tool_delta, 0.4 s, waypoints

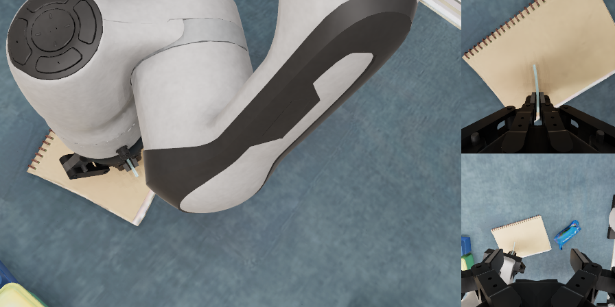R -150 468 385, -1 100 -3, 68 3 73, 85. L -121 743 214, 0 100 1, 86 -1 51, 4. Camera 790, 0 96 28, 100 0 0

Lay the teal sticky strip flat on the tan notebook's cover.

L505492513500498505496
